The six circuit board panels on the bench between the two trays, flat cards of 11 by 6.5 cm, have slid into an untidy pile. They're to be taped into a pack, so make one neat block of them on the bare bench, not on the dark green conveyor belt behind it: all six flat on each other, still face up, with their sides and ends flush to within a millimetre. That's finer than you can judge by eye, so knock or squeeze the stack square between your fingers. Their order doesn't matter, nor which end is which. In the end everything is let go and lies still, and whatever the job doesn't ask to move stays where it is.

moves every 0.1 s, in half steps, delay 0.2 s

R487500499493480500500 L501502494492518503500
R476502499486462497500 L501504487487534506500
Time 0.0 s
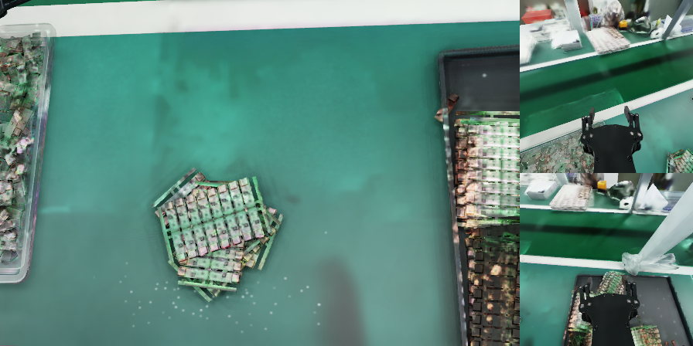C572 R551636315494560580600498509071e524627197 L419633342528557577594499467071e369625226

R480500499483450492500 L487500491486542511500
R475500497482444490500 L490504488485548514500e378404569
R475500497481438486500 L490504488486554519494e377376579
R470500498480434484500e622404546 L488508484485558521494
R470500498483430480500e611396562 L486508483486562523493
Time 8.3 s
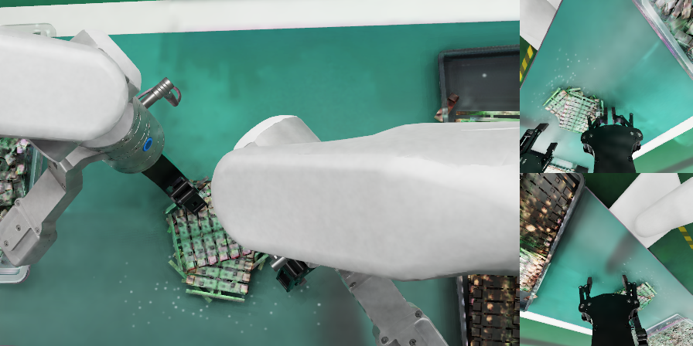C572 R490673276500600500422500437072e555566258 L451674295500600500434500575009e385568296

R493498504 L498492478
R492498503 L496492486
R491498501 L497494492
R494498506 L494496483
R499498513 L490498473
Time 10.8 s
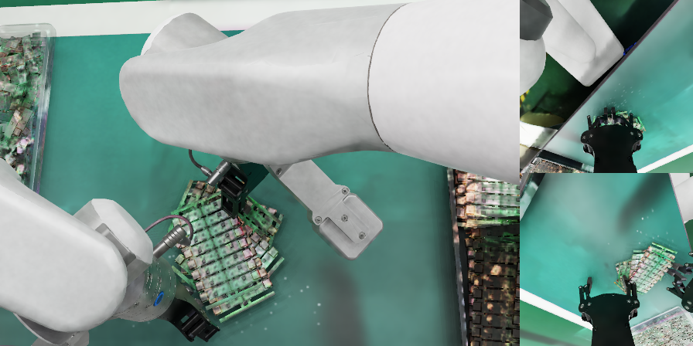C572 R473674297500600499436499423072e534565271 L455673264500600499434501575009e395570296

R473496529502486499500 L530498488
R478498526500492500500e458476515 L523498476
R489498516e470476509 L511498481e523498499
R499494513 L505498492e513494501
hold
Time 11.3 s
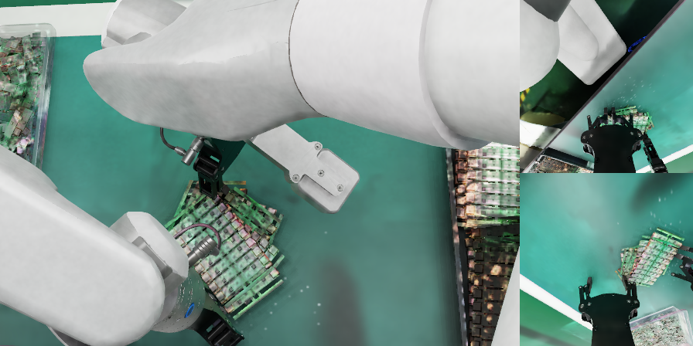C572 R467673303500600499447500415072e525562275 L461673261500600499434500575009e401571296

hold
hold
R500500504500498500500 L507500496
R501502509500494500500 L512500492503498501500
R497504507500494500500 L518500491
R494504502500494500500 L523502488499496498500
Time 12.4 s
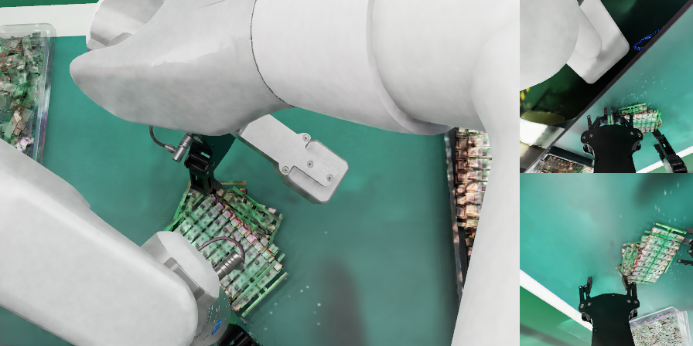C572 R464674304500600500449500414072e520559276 L466674259500600500434500575009e407572295

R489500486500510500500 L505502516500514500500
R500500500499508503500 L487502513500510500500
R509500511499506503500 L474502507
R520500520500508500500 L471500507500506500500
R527502523500508500500 L475500506500508500500e473504503
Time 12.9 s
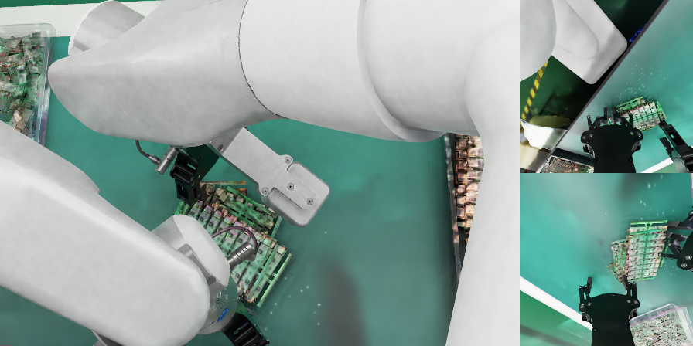C572 R462673302500600500444500417072e520560276 L466674262500600500442500581009e407570295

R532504517500512500500 L473500513501510502500e469502503
R537504510500514500500 L469500515500514500500
R536504501500512500500 L470500519500518500500
R535504495500510500500 L468500525500518500500
R533502488500510500500 L475500523500518500500
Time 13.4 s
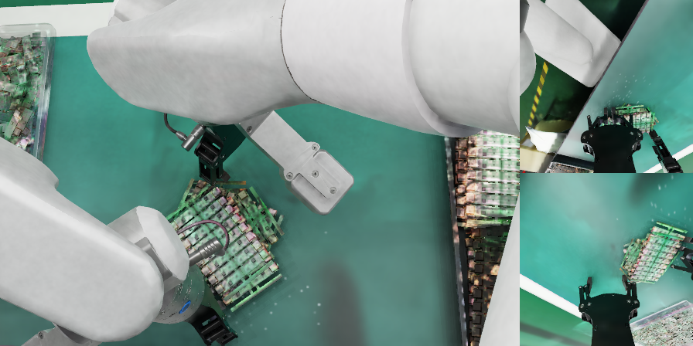C572 R469674306500600500436500423072e524560275 L459674264500600500450500587009e400569296

R535502485500508500500 L476500522501520502500
R535502480500510500500 L478498526501522502500
R535500477500512500500e529490489 L477498531500522500500
R532500475500510500500 L476500532502524499500e471492499
R530500476500508500500 L474500531503524501500
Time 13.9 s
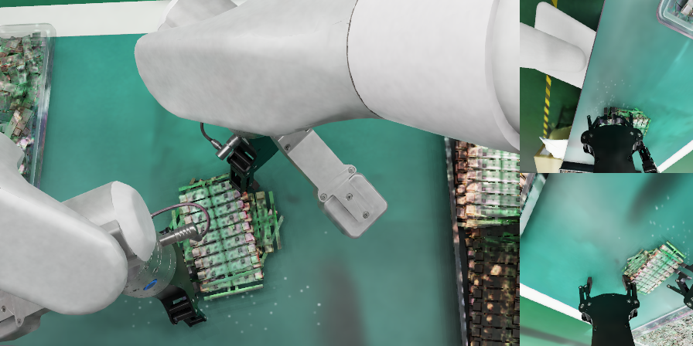C572 R477675302500600500429500429072e531559273 L454674270500600500468500595009e395566297

R523502473 L473500524501516502500
R519502471 L474500526501510502500
R509500470 L476502525500510500500
R504498469e523514488 L477502527500512500500
R496498467500504500500e520518490 L481500529499516503500
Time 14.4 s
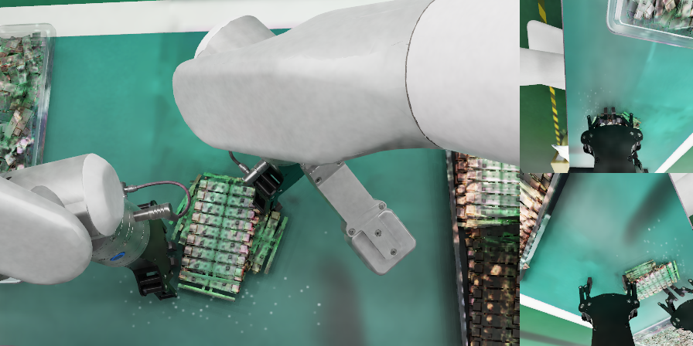C572 R483675296500600500426500432072e538557270 L448674277500600500484500599009e389563297

R488502463498506501500 L487500532501518502500
R484502463498506501500 L495500534501516502500
R486500466500508500500 L498500534501516502500
R487500465500508500500 L507498536502514499500
R489500464498508501500 L510498534500510500500
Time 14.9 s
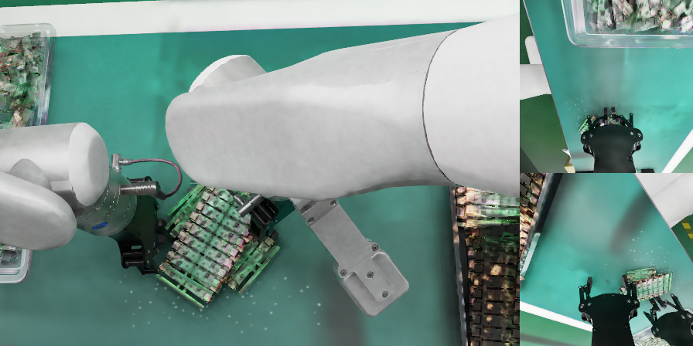C572 R482675288501600501423501436072e541559269 L445675284500600500499500600009e387560297

R492500462e513516491 L515498535501506502500e525482503
R494502461e513518491 L518498536503506501500e528484503
R490502459 L519498533
R489500460 L519500530
R493500474 L513500520
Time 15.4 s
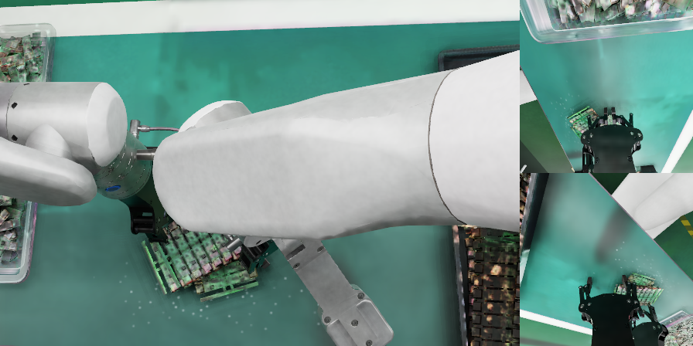C572 R480675280501600500420501440072e542561268 L448674291500600500507500600009e391557297

R497500488 L505500508
hold
hold
R506500501500504500500 L487498499
R512498507502506499500 L471498495500498500500
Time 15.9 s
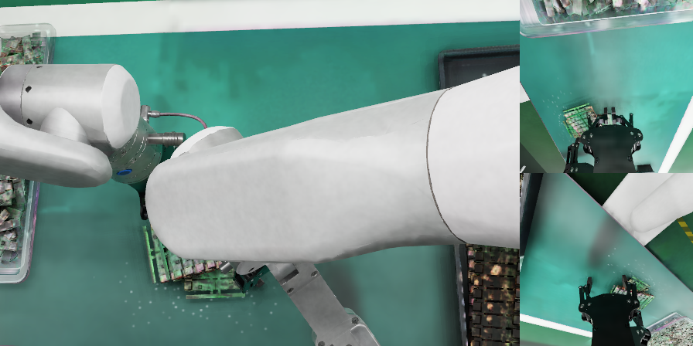C572 R479675276500600500420500440072e542562267 L450675294500600500507500600009e393556297

R507498515 L465500487500490500500
R501498521 L471502481500486500500
R503498527 L484502472498484501500
R507498529502500499500 L496500472498482501500
R509498532 L503500465499482498500
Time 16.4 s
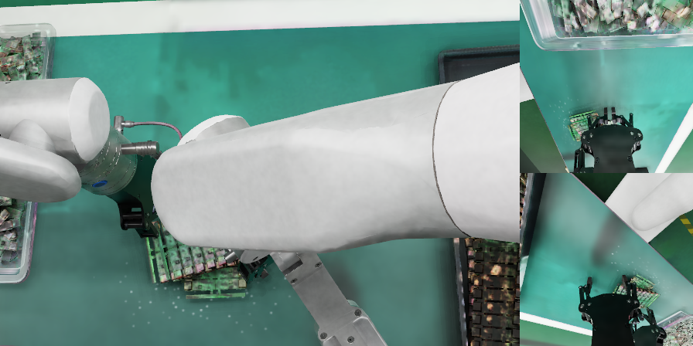C572 R480675279501600500419501442072e543562267 L445675292500600501500499600009e387557297

R507498533502498499500 L502502463499482498500
R504500536502496499500 L499502461497478499500
R500500533 L495500463500476500500
R498500530502498499500 L495502463500476500500
R496500527 L498502463497476499500
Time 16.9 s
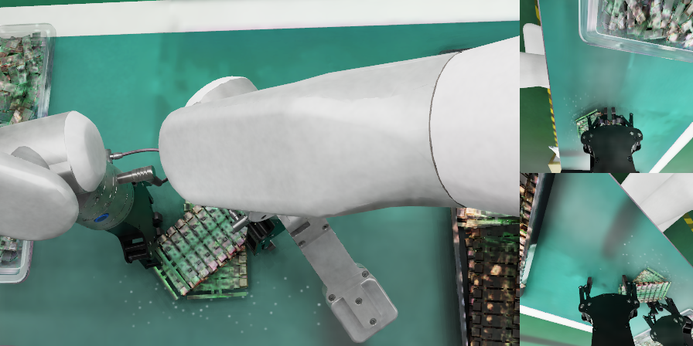C572 R482675286502600501420502440072e542561268 L444675283500600501481499598009e385561296

R493500526500496500500 L507502467499480498500
R491500527500492500500e492512503 L517502470500482500500
R490502525500492500500e490512504 L522502472498484501500
R489504519500492500500 L528502477499484498500
R487500518500490500500 L525502479499484498500
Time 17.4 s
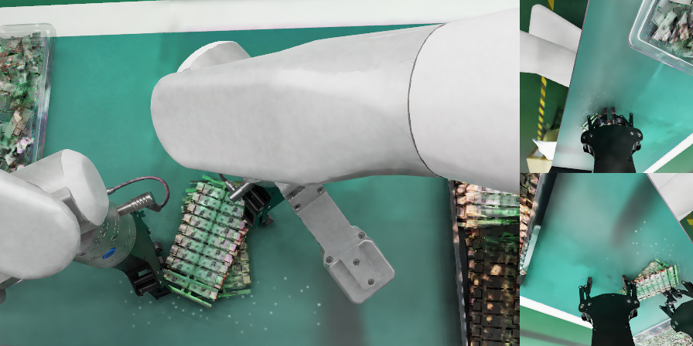C572 R481675293502600501422503437072e539562269 L445675275499600501462499592009e386565296

R485500517500488500500 L518502479500484500500
R481500519500488500500 L515500479500486500500
R479500518500488500500 L514500474499486498500
R477500517501488502500 L514500474497488499500
R475500513501490502500 L515500476497490499500
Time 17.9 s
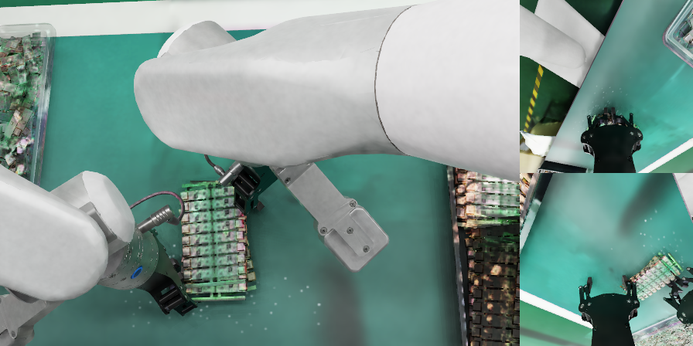C572 R478675298503600502429503430072e535563271 L450675271499600501448499586009e390568296

R476500511500492500500e466486514 L517502482500490500500
R474500512500492500500e462484515 L516502485500490500500
R475496516500490500500 L519500488499486498500
R475498516500492500500 L521500492499482498500
R474500514500492500500 L522502500500482500500
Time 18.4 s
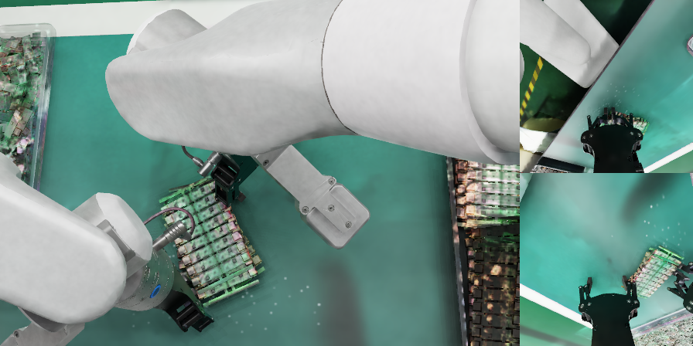C572 R472675300502600502434502425072e529561274 L453675267499600501441499581009e393570296

R471500511500492500500 L520502506500484500500
R482500505 L515500505499492498500e513492501
R491500501 L507500503e511488502
hold
hold
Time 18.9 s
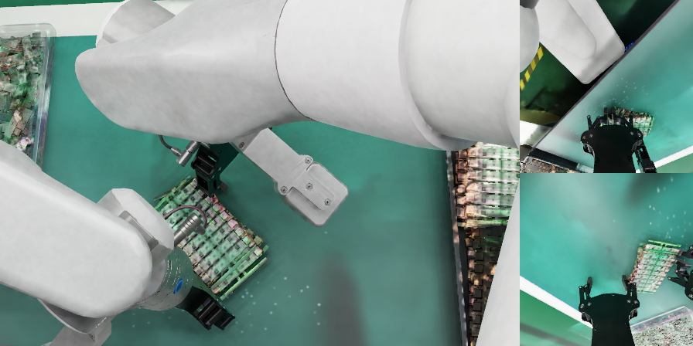C572 R467675303502600502439503421072e524562275 L458675266500600500431500572009e396572296

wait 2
R506498501500508504500 L491500496499500503500
R513498501502516511500 L483498492498502504500
R521498496509518513500 L469496492494504506507
R521498489512520516500 L457494496493502507507
R521498477516520518500 L456496509493500507519
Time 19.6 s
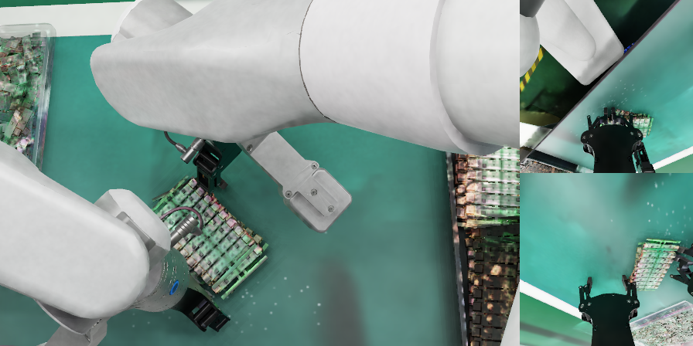C572 R468675304497600504434501425072e528562274 L455675266498600499431500573010e395570296

R520498473519520519500 L459496517493500507515e481472503
R518500469517510520500 L471498521496500505516e488474503
R516502473519502519500 L479500523501500502508
R513504480514502515500 L490502514
R508504483509502511500 L495502508
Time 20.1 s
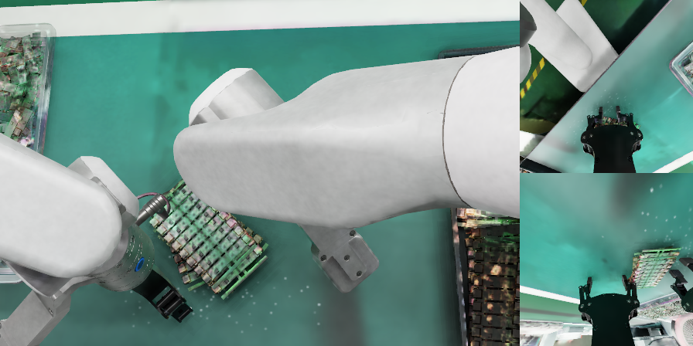C572 R471674300482596522425501434072e544563266 L446674269493600494432500573033e391566297

R505504490505502504500 L505502508
R505504492 L509500511
L511498510
L513498509
L513500509
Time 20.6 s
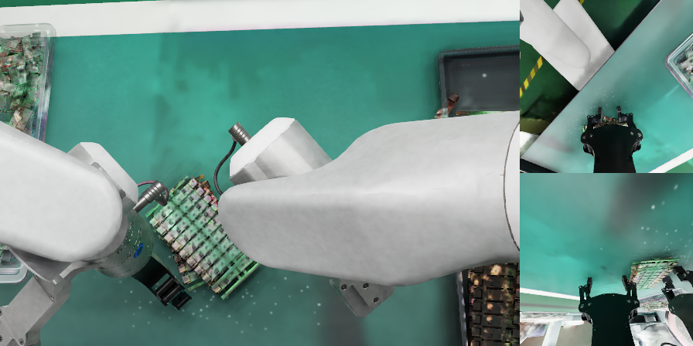C572 R473675298476593529424501435072e550565262 L446675271493600494432499573035e390565297

L514500510
L513498509
L512498507
R499502498 L509498504
L507498503
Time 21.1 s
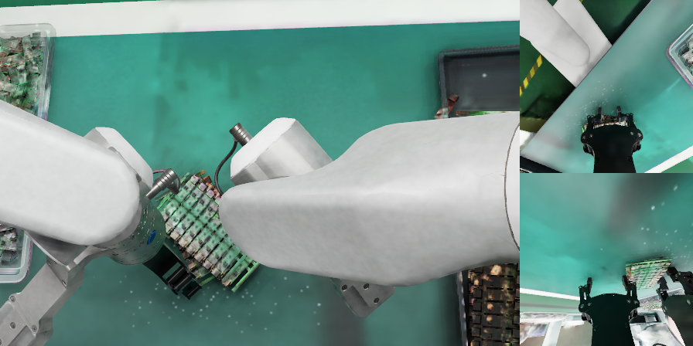C572 R473675298477593529424501435072e550565262 L449675274493600494432499573035e392565297

R494502494 L504498502
R489502490
R484500486
R483500485
R482500483 L503500501500500500511
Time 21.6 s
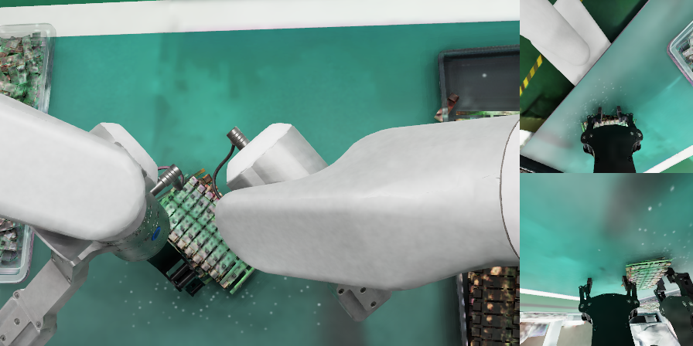C572 R472675297477593529424502435072e550565262 L450675274493600494432499573035e393565297

R478502481 L503500501500500500511
R482502483 L503500501500500500515
R486502485e502510496 L504500502500500500510
R489502486e504508495 L504500502500500500514
R491502487 L502502503502500499509
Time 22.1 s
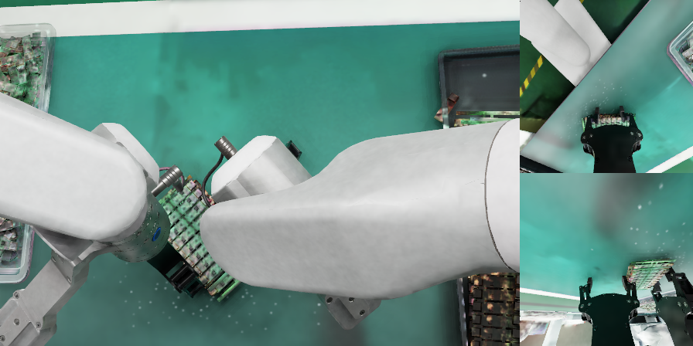C572 R470675296478593530424503436071e549566263 L450675274492599493432500573050e393565297

R492502488 L502502503502500499506
R492502488 L502500503
R492502488 L502500503
R492502488 L502500503
R492502488 L502500503
R492502488 L502500503
R492502488 L502500503
R492502488 L502500503
R504498500 L500498500
R516494511 L496498498
R520494516 L496500500
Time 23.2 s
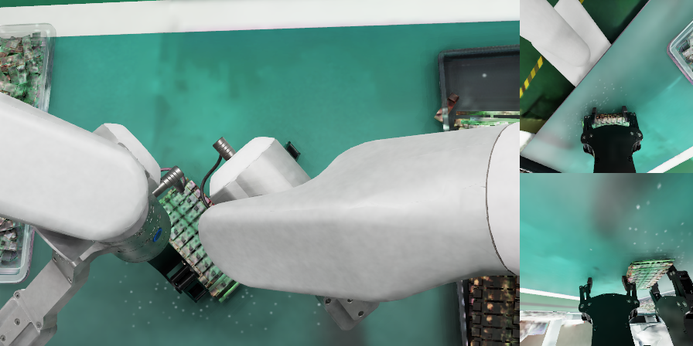C572 R470675295477593530424502435071e549567262 L450675274492599493432500573061e393565297

R520496520 L496500498
R511500514 L501502502
R509500511 L506502506
R510500512 L510502508
R515500516 L512500507
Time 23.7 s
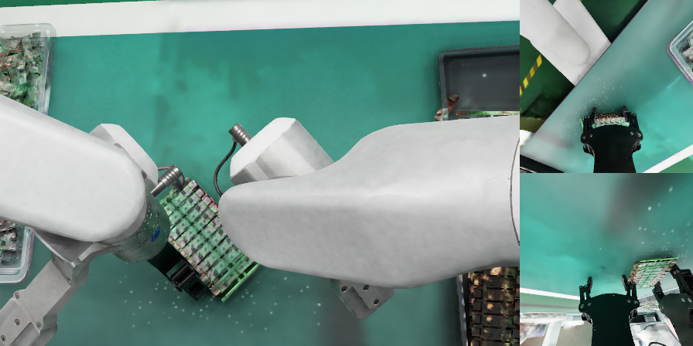C572 R473674297476593528424500435071e551566261 L450675274493600494432499573062e393565297

R517498520 L512500507
R519498519 L513502509
R519498519 L513502509
R519500519 L512502507
R517500520 L512500507
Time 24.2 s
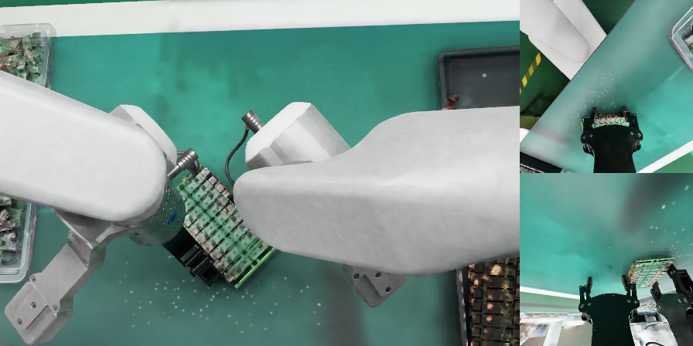C572 R476674300476593528424500435071e552564260 L453675278493600495432499573062e395565297

R519500519 L512500507
R519500519 L513502509
R519500519 L513502509
R517498520 L512502507
R519498519 L513502506e502516499
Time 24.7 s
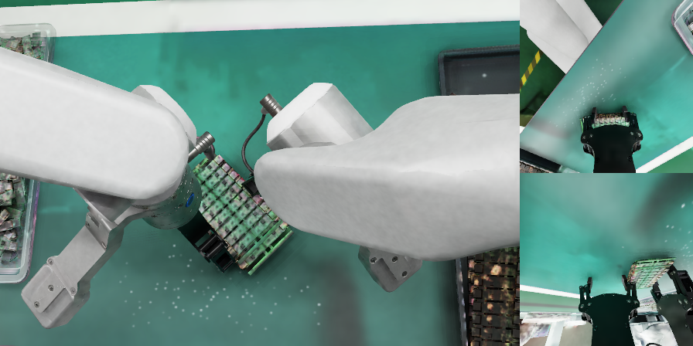C572 R479674303476593528424500435071e553563259 L457674282493600495432499573062e398566297

R519498519 L513502506e501518497
R519500519 L513502506
R515500516 L509502506
R513498513 L507502503
R509500511 L497500499
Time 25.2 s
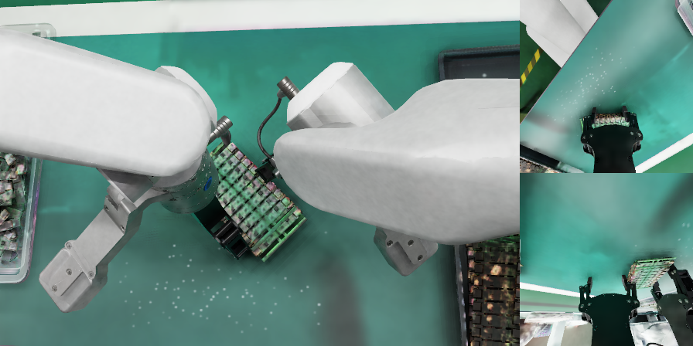C572 R483674307476593528424500435071e554563259 L461674285493600495432499573062e399568297

R508502509e506506494 L490498499
R524500497496498498500e513500487 L463496509
R542498485491500494500 L441496519498498501500e439498501
R558496468482500483500 L421498548498496501506e425496498
R558496449476498477500 L420500568497498499506
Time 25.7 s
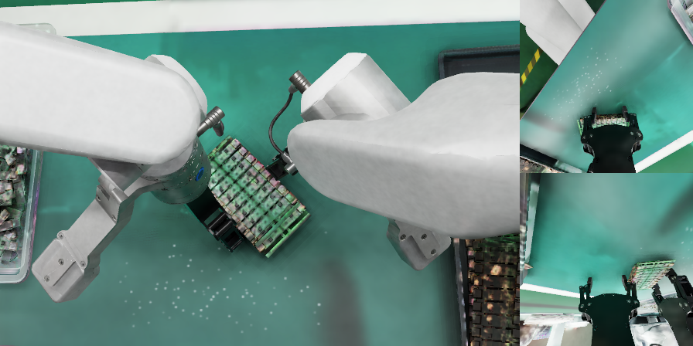C572 R486675306477594526425500434071e555562258 L457674287493600494432499573062e396567297

R551496446474496474500 L421502581498498501507
R546498442471496473500 L425502583
R513498454475496476500e468500528 L467502566
R486500464479496478500e452506540 L506502551
R457502463487496487500 L537504536
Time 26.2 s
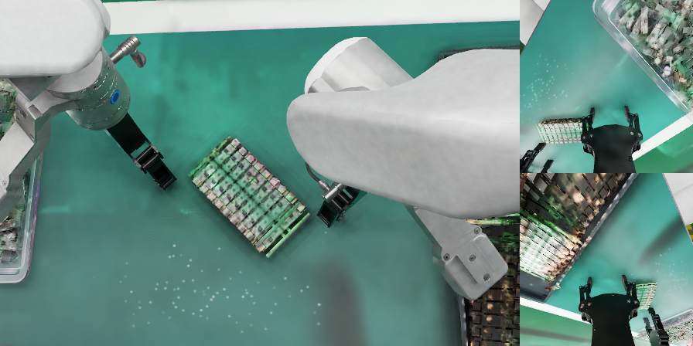C572 R499674292498600502426500433071e553558259 L440674305493600493431500572070e382566295

R450502466495496492500 L544506531
R459504474 L535506518e548496505
R473504487 L520506506e535490503
R486504497 L505502504
R493504500 L502500499
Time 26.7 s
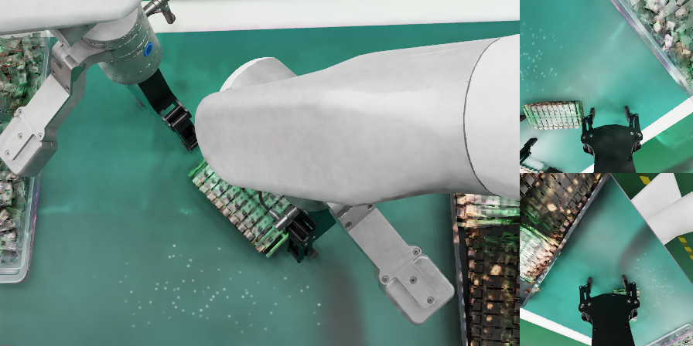C572 R491675283507599493427501432071e544559266 L448674314494600493431501572070e391567297

R497502502 L506502487
R499502506 L512502478
R499500506 L518502472e523484502
R499500506 L517502475e524482501
L515502479
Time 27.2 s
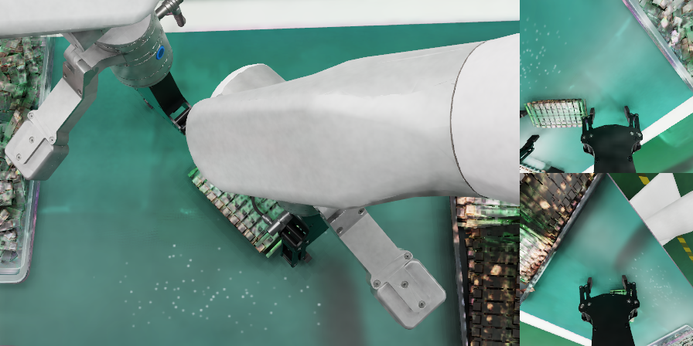C572 R490675283507599493427500432071e543560267 L450674312494600493430500572070e394566297

L515504476
L515504476
L511504476
L506504480
L506504480
